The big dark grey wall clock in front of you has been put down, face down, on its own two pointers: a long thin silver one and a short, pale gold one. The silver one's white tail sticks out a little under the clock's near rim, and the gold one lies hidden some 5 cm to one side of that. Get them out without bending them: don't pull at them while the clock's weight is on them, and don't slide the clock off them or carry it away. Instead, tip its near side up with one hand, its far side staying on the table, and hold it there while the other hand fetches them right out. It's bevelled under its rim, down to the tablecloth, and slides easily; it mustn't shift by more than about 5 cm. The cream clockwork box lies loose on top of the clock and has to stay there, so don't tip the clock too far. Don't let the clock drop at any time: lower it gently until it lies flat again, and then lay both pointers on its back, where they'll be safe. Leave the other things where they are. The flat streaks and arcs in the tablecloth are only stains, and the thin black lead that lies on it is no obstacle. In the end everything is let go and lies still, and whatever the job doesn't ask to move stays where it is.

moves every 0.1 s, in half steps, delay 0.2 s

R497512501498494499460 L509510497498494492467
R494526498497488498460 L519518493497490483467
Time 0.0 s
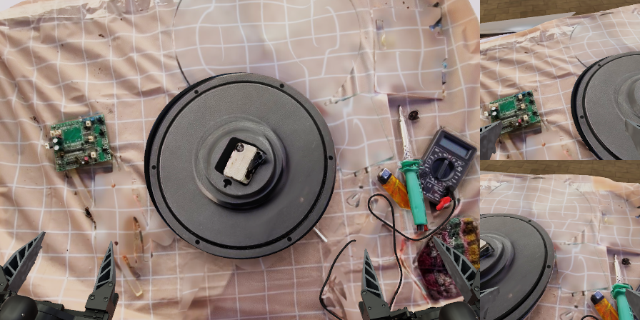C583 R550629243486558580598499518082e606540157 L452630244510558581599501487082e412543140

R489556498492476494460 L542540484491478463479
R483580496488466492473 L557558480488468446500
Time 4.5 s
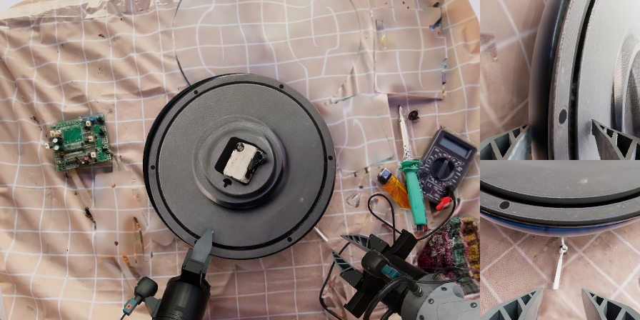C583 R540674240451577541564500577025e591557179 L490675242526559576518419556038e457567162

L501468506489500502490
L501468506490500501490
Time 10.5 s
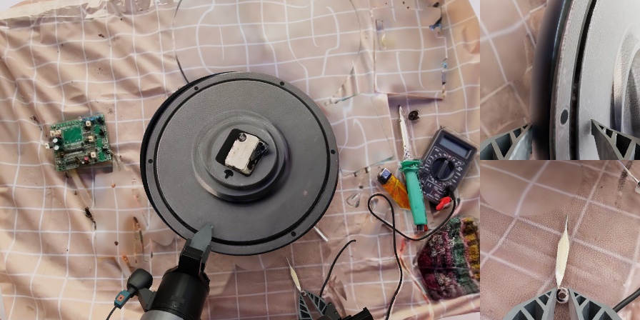C583 R527682219470577556588499548007e576563163 L491666244525569568520428566037e454564151

R496498499
R496498499
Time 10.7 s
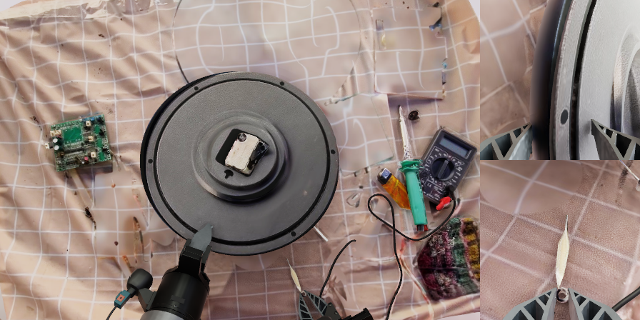C583 R527683219470577556588499548007e576563163 L491666244525569568520428566037e454564151

R496498499
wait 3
R499500502500500500518
R500500500500500500518
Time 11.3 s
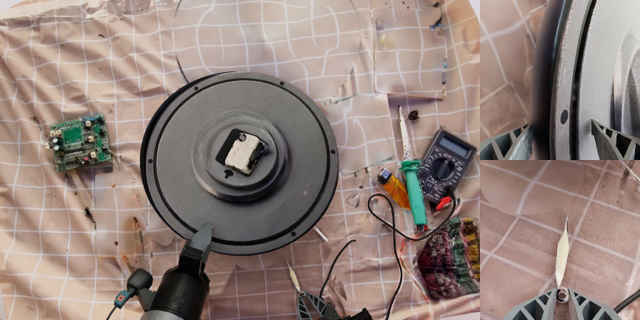C583 R527682219470577556588500548007e576563163 L491666244525569568520428566037e454564151

R500500500500500500512
hold
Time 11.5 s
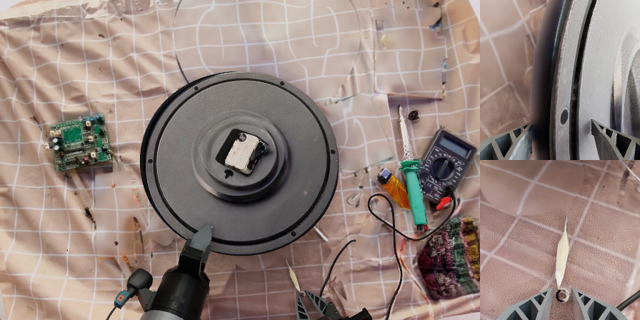C583 R527682219470577556588500548016e576563163 L491666244525569568520428566037e454564151

hold
hold
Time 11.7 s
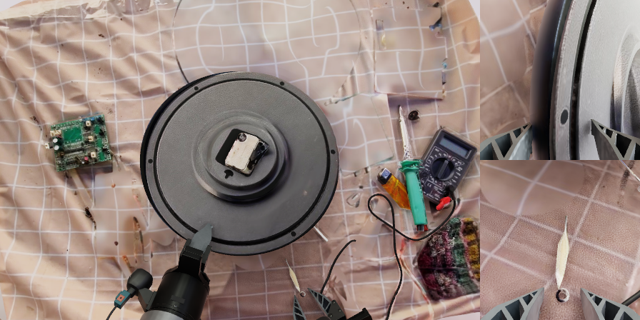C583 R527682219470577556588500548023e576563163 L491666244525569568520428566037e454564151

hold
R499488502
R501476503
R515468524500490500500
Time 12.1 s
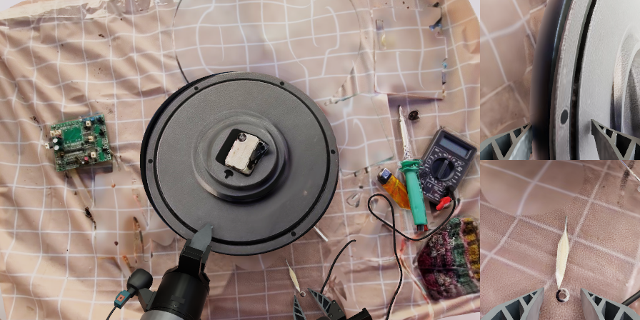C583 R526682219470577556588500548023e577563163 L491666244525569568520428566037e454564151

R527466549500478500500
R545480592503468499500
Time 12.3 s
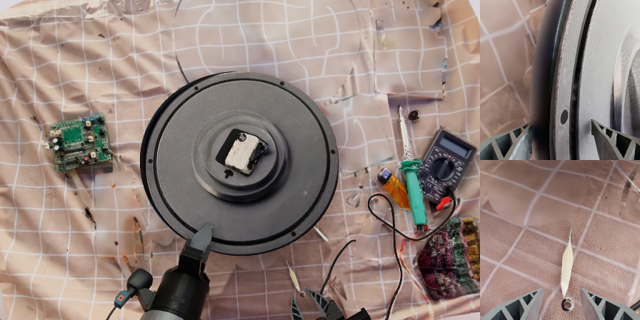C583 R525679219468577556587501549023e579562163 L491666244525569568520428566037e454564151

R552496616504460498500
R545510616503464495500
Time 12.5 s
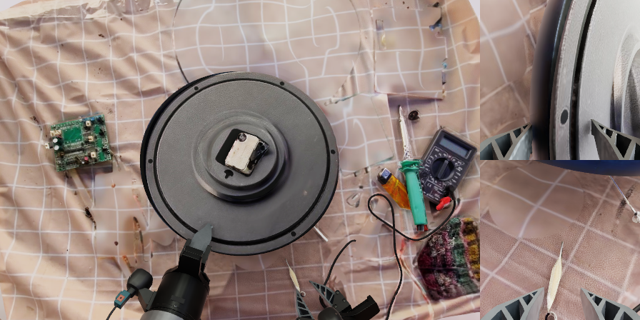C583 R528676226460576550580502560023e584560168 L491666244525569568520428566037e454564151

R528514605502470497500
R500514569503480499500
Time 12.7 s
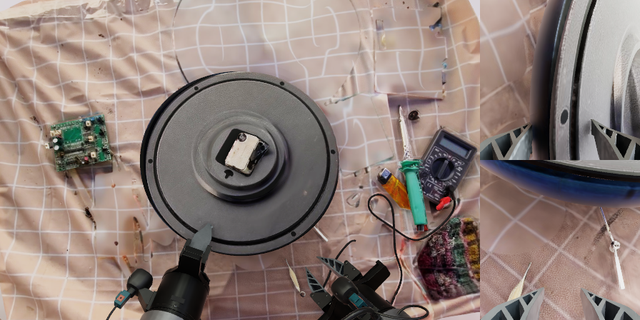C583 R532677235455577546573502569023e585560174 L491666244525569568520428566037e454564151

R491512547503488499500
R487510516
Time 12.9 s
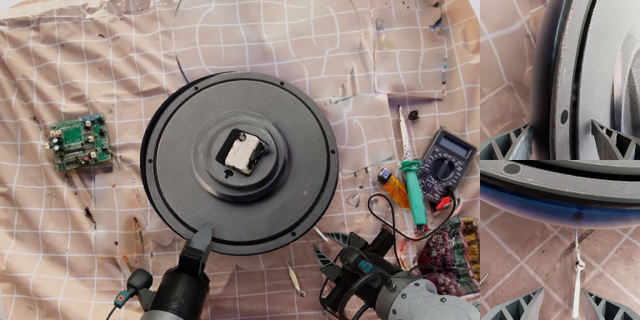C583 R533678243451577542565501576023e583561182 L491666244525569568520428566037e454564151

R497504508
hold
